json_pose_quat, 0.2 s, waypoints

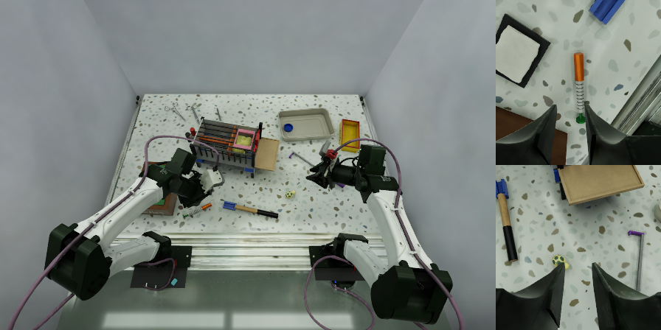R 242 -202 168, 45 78 -42, 88 -48 5, 30. L 181 196 78, 16 -35 -92, -90 -43 1, 29. Camera -113 11 860, 49 0 -87, 0 -100 0
{"right": {"position": [0.242, -0.202, 0.168], "rotation": [0.255, -0.719, -0.442, -0.472], "gripper": 0.030}, "left": {"position": [0.181, 0.196, 0.078], "rotation": [0.106, 0.829, -0.525, 0.162], "gripper": 0.029}}

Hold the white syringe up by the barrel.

{"right": {"position": [0.239, -0.200, 0.162], "rotation": [0.276, -0.724, -0.434, -0.460]}, "left": {"position": [0.164, 0.207, 0.067], "rotation": [0.079, 0.845, -0.514, 0.129], "gripper": 0.028}}
